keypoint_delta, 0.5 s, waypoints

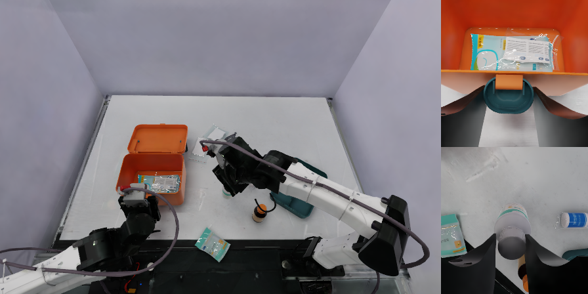R 41 674 313, -41 83 37, 67 0 74, 27. L -228 733 278, -2 33 94, 100 -2 2, 49. Camera 839, 1 83 56, 100 -2 0

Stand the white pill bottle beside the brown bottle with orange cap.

R523530447528505520493504479 L499501499456503499543500501
